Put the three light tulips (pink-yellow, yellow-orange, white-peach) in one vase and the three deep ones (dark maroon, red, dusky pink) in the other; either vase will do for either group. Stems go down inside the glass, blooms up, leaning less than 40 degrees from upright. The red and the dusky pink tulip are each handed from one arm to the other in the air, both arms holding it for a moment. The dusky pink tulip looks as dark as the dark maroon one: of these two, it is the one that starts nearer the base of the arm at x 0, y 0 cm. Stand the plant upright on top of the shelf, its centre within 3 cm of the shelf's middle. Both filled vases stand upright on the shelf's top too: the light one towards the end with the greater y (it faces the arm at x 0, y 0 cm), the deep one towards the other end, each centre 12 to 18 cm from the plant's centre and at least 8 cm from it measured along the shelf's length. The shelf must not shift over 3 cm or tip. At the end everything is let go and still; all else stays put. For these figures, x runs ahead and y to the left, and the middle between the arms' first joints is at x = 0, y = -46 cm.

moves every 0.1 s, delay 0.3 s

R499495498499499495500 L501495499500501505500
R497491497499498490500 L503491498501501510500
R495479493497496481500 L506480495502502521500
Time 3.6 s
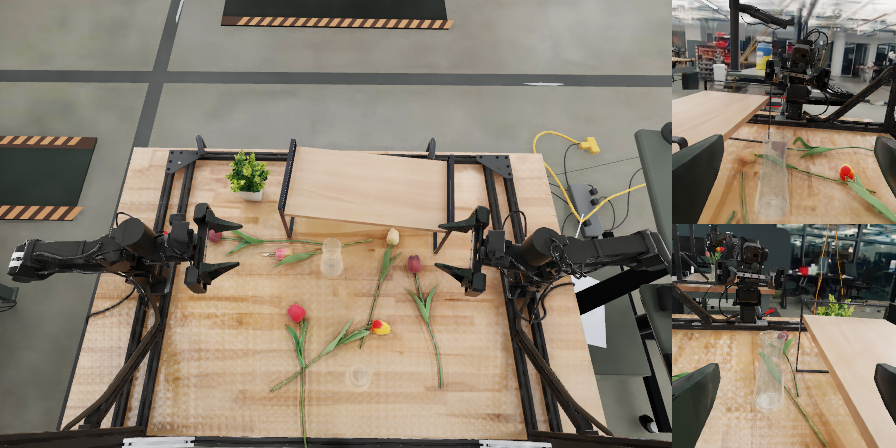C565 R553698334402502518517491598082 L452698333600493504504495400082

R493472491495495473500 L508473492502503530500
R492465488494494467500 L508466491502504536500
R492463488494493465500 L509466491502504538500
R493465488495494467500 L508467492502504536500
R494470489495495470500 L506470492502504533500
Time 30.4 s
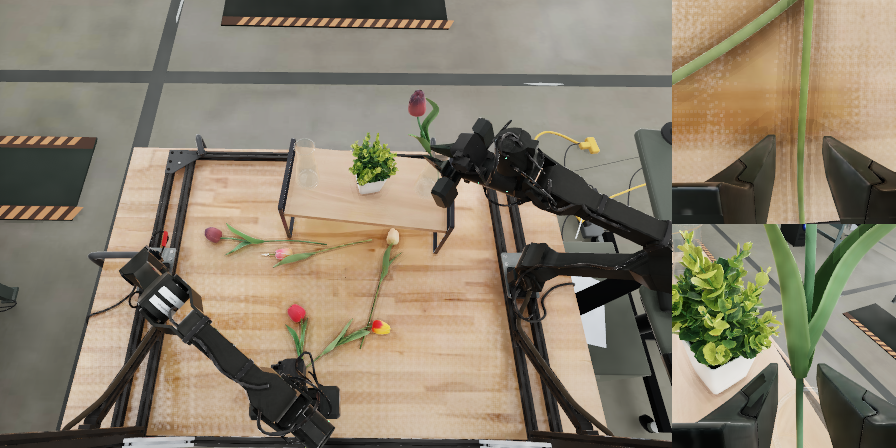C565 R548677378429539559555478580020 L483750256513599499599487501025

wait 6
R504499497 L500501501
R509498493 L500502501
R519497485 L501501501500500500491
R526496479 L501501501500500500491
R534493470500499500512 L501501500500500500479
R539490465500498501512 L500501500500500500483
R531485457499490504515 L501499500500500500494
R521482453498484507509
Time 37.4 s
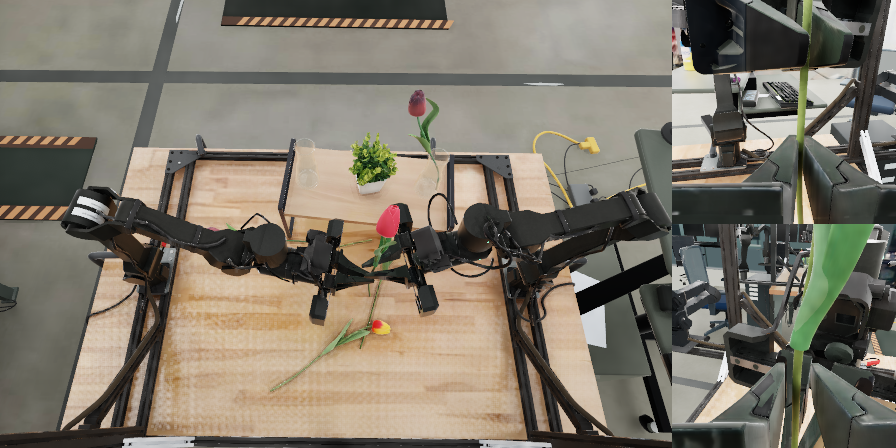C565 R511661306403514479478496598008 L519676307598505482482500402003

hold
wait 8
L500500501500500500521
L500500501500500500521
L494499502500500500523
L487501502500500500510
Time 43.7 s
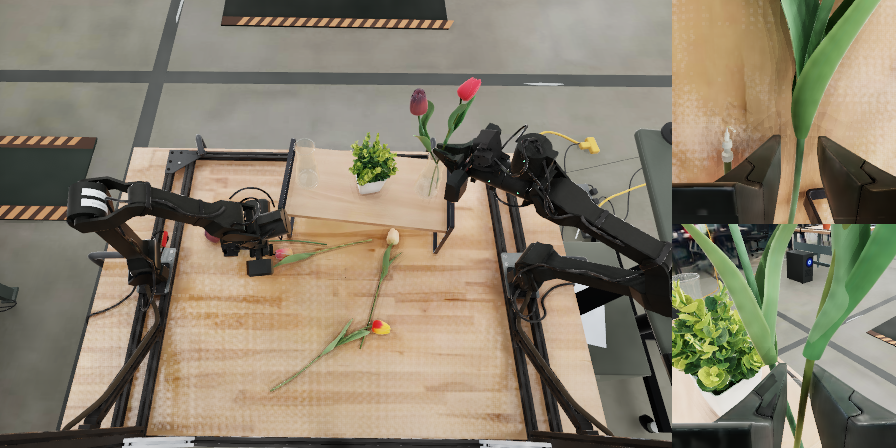C565 R553676380421522557559504580015 L459749355516595528492473596020

hold
hold
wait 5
R504499497 L500500500500500500481
R508499494 L500500500500500500481
R517497486 L500500500500501500492
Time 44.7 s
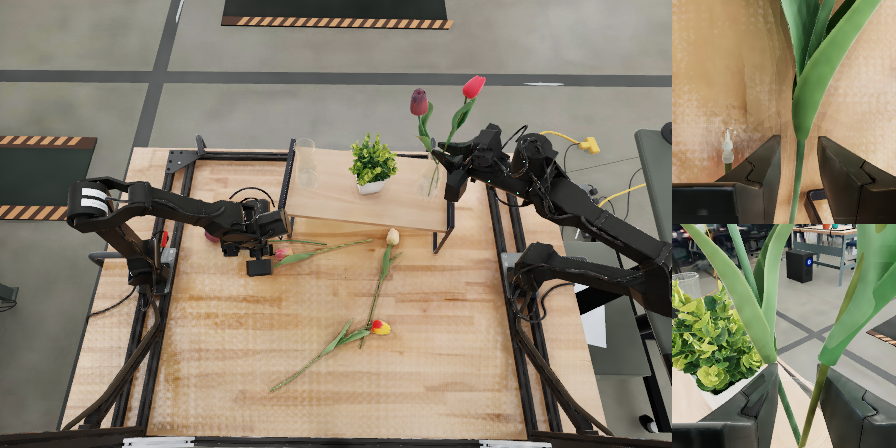C565 R553676380421522557559504580020 L459749355516595528492473596020

R525497481
R532495475500500499511
R536493471499499498511
R524500468498495496515
R510509467497490494510
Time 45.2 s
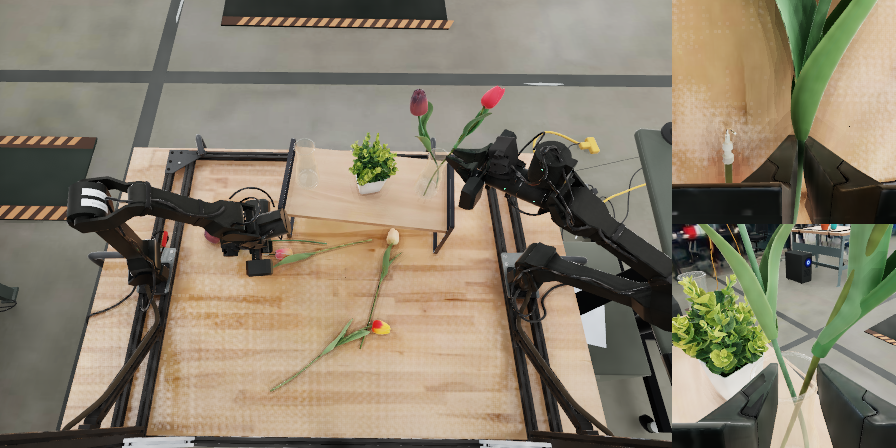C565 R561675374421522558560504580022 L459749355516595528493473596004

R488522465497484491506 L500494500
R473532465496480487500 L499488500
R465535462498479487500 L500475497
R466534463500480489500 L499466493
R459522465503482498500 L496466475502508499498
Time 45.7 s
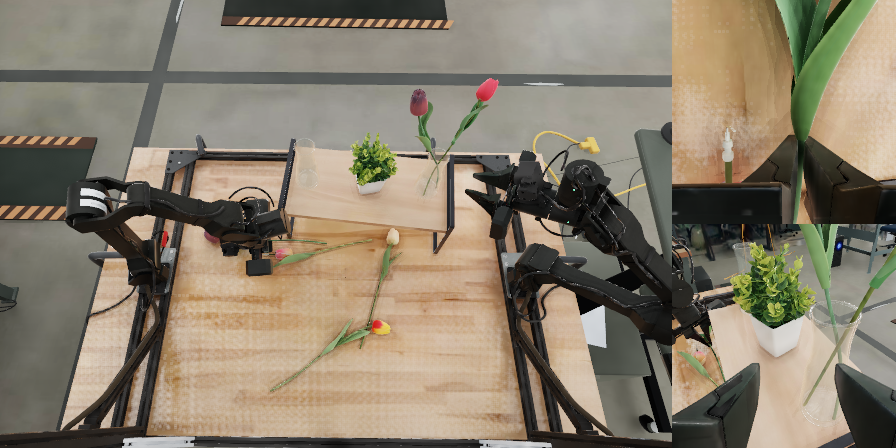C565 R566678357415531543545502589039 L459748355516595528493473596004

R453511470505485505500 L493470460505515499498
R451501471505487512500 L490479446508527497498
R452498471505489516500 L488485439510535496498
R466498476503492513500 L486491439511540495498
R479498483502495509500 L487490442511541494498
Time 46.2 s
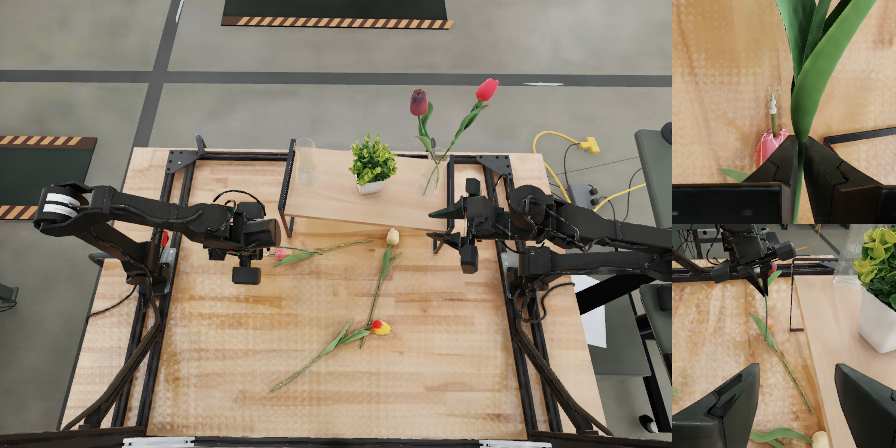C565 R545690339408536516515496599039 L456733343521593529508469595004

R491499493501498505500 L506489455511542494498
R497500497 L525488465511543494498
L544484479513542492498
L553481484515541491498
L556477493519538489498
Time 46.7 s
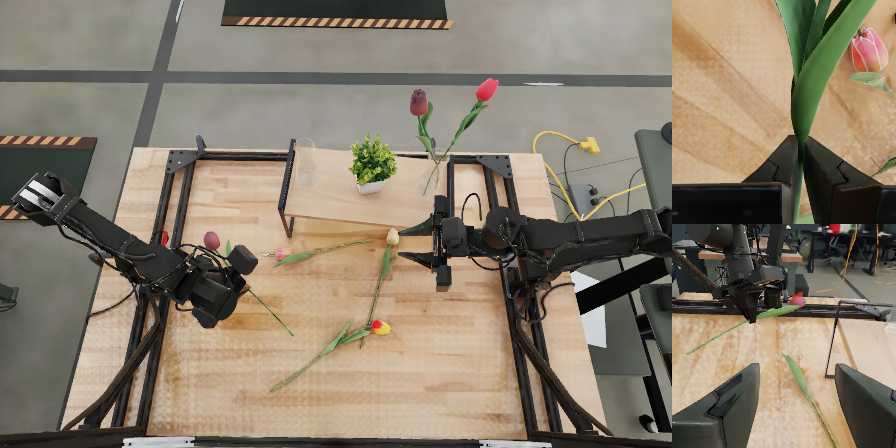C565 R532690331402521507505493600039 L454728316548585521561450561004

L555475496522537487498
L553474502525534485498
L552472505527532484498
L548469510531529483498
L546469513533526482498
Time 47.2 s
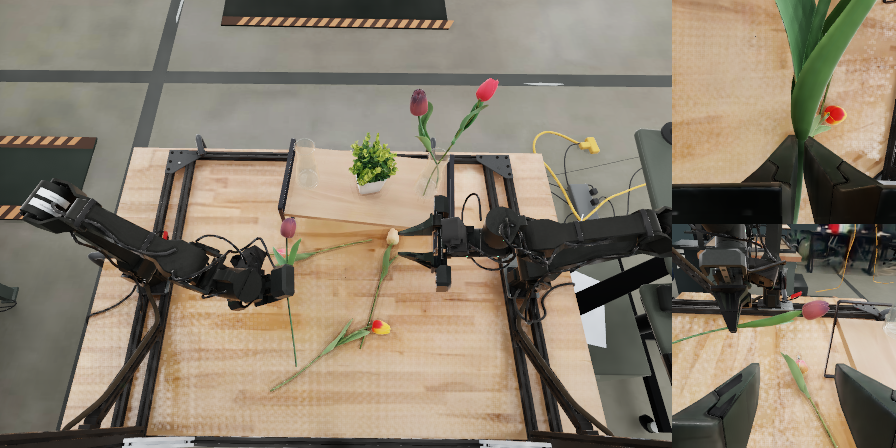C565 R532690331403521507506493600039 L479719311570571505571430493004

L542468517534522482498
L539468519535519482498
L535467522537516482498
L533466524539514481498
L528467524539511483498
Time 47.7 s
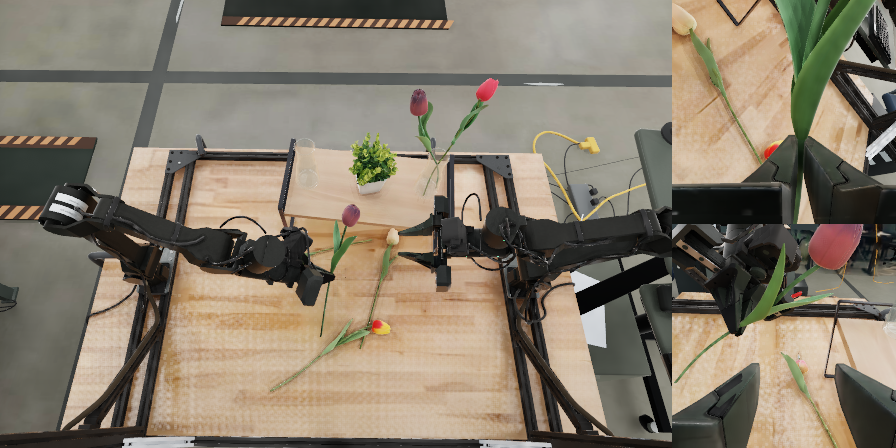C565 R532690331403521507506493600039 L502705318588547500533438429004

L524470524538509484498
L516478518528506488498
L510485512519503492498
L505492504508501496498
L502497503503500499498
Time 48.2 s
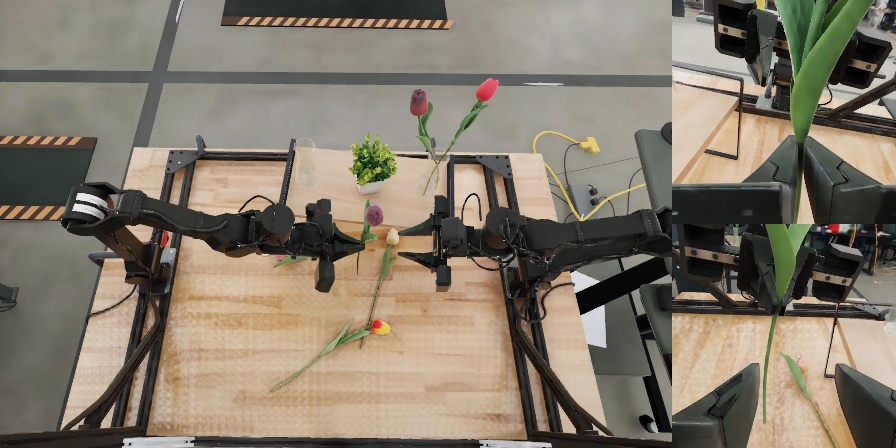C565 R532690331403521507506493600039 L516691330598521501503490401004

hold
L500498501
L500498500
L501498500
hold
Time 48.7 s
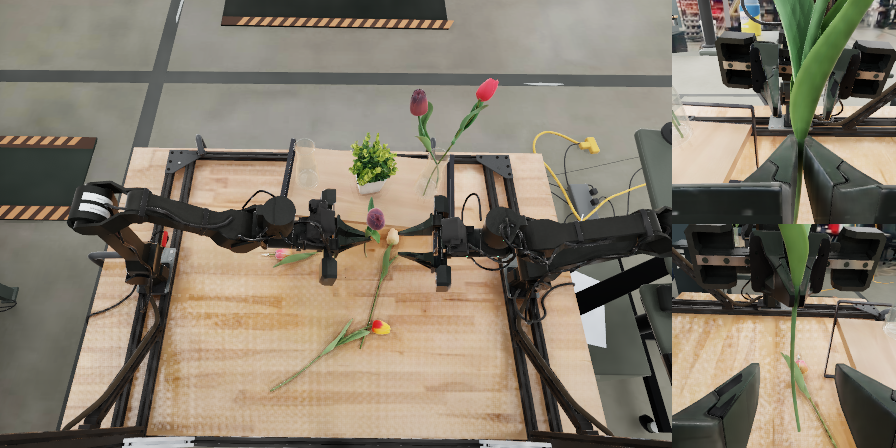C565 R532690331403521507506493600039 L518689332599516501501502400004

hold
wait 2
R493501501499500500500
R487502502
R474504502497499501492
R464505502496499502492
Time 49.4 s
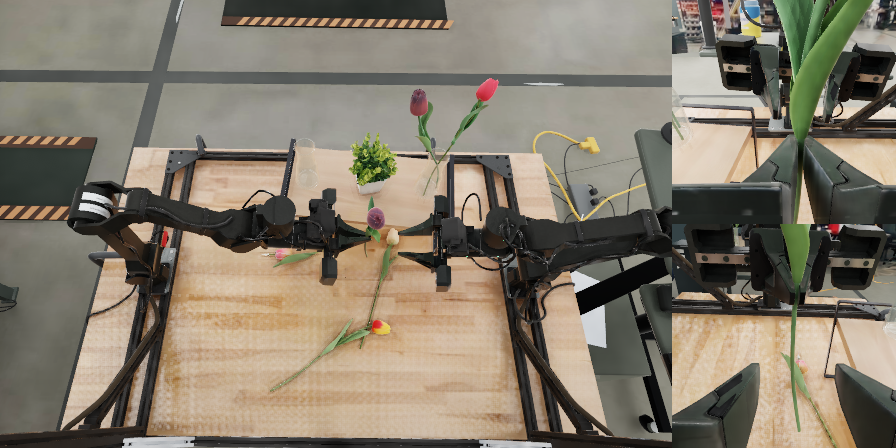C565 R531690331403521507506493600039 L519688332599516501501502400004

R462504503497500502492
R465503502
R475503502499500500494
R484502501499500500495
R493501501499500500473
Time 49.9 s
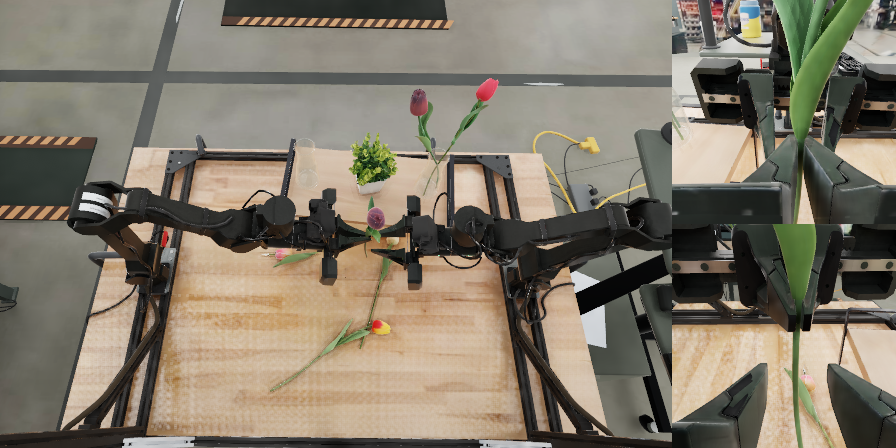C565 R517693332402520506506497600030 L519688332599516501501502400004

R498501500500500500475
R500501500500500500487
hold
hold
hold
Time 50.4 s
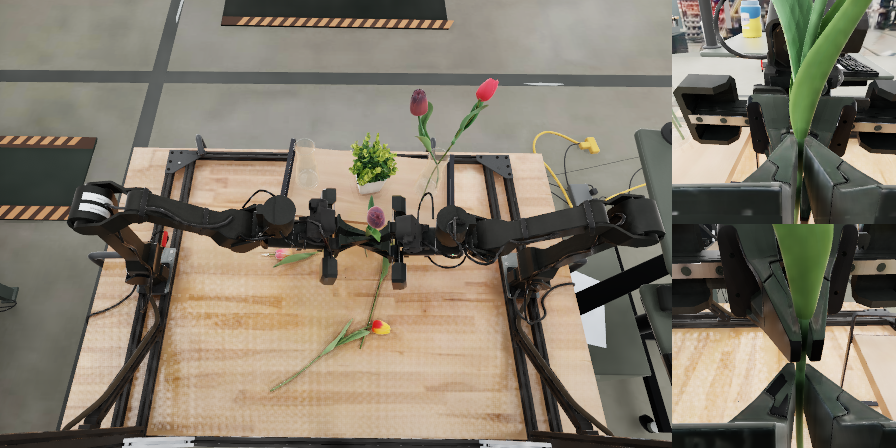C565 R511694333402520506506498600003 L519688333599516502501502400004

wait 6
L500500500500500500520
L500500500500500500520
L500500500500500500515
hold
hold
hold
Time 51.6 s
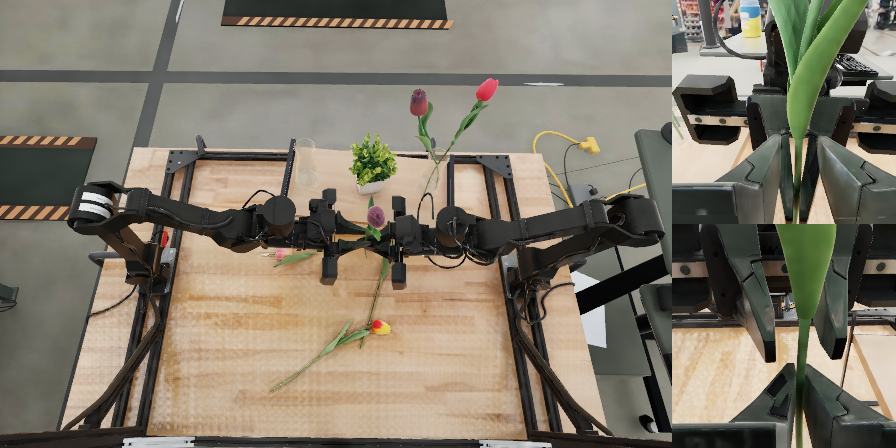C565 R511694333402520506506498600003 L519688333599516501501502400021

hold
L495500500500500500509
L490498500500500499509
L478498500499500500506
L469498499499500501500
R504491503500502500498 L477506491495501508500
R507481506500504501498 L489514482490502514500
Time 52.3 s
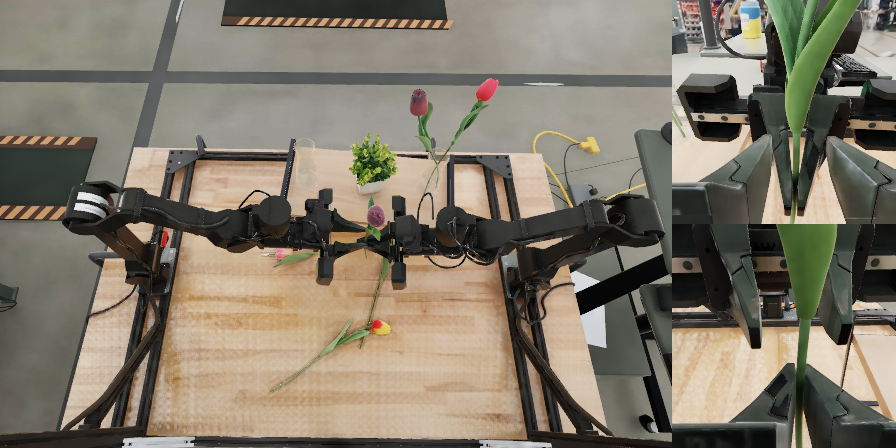C565 R511694333402520506506498600003 L516688332599515501501502400030

R517465512499508502498 L507525470484501523500
R525454516498511503498 L518534461480501530500
R534449518497513503498 L517541454480498535507
R540451518498513503498 L510542453481495537507
R546456517498512503498 L498543451485492538507
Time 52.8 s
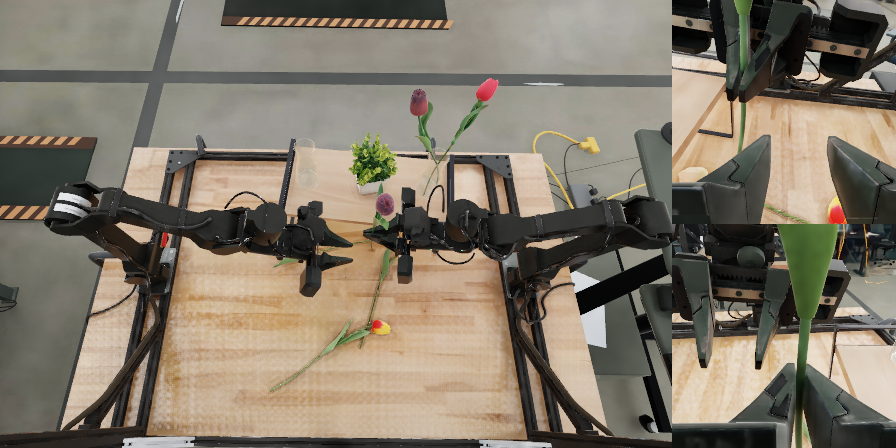C565 R515684336403519513513499599003 L510694323593538495501485401030

R549459517498512503498 L489541453488490539500
R554465515498512503498 L476537455492487539505
R557468515498512503498 L468534458496485539500
R556473518498512503498 L461528465501484537505
R553475521498512503498 L457523470504484534500
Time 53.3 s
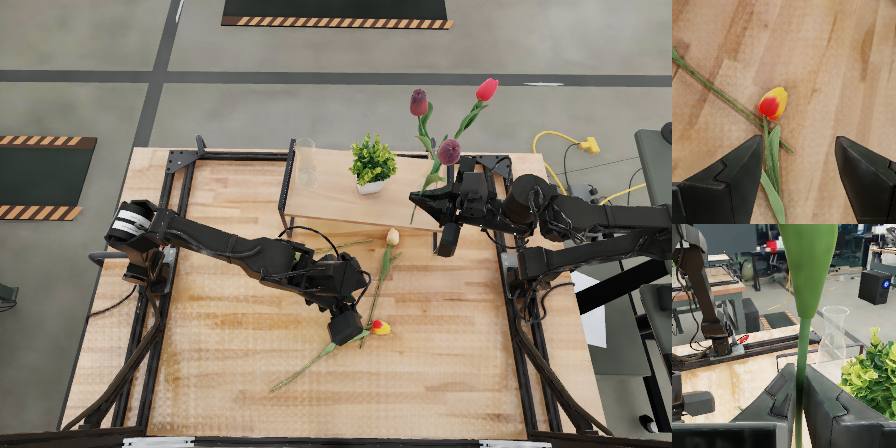C565 R537661345407514533534503594003 L510714299553584488531468410040

R542473531498512503498 L465515481505487524500
R531473540499512503498 L475509487505491516500
R513477541500510503498 L489504495502496508500
R498484539500507502498 L496501498
R483493534500504501498
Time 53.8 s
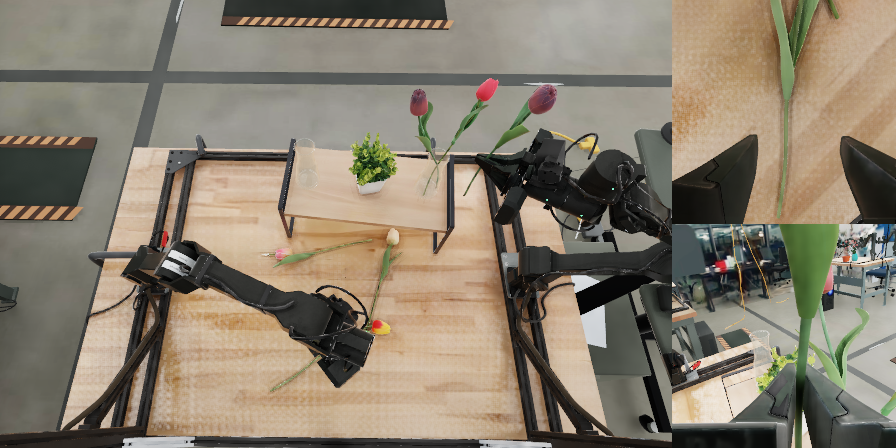C565 R563646357416509553554509584003 L492725284504600498563496423045

R475498528
R476502518
R484502513
R492501506
R498499501
